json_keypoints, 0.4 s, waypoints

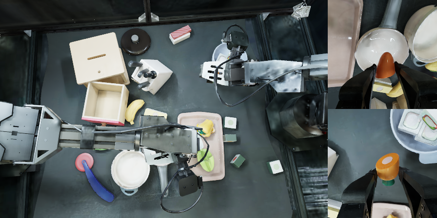R 156 -199 81, 37 12 -92, -16 -97 -19, 30. L -58 -22 84, 0 21 -98, -21 96 20, 28. Camera -97 -12 714, 24 -3 -97, -9 -100 1
{"right": {"points": [110.8, -213.4, 191.3, 159.6, -174.8, 85.7, 151.4, -223.0, 76.1]}, "left": {"points": [-58.0, -47.1, 201.0, -63.1, 0.8, 88.5, -52.9, -45.1, 78.7]}}

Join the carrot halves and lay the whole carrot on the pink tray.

{"right": {"points": [113.2, -179.4, 213.8, 129.6, -164.7, 95.4, 121.5, -182.9, 93.7]}, "left": {"points": [-86.8, -50.0, 206.9, -53.0, -38.6, 91.8, -47.0, -57.6, 93.5]}}
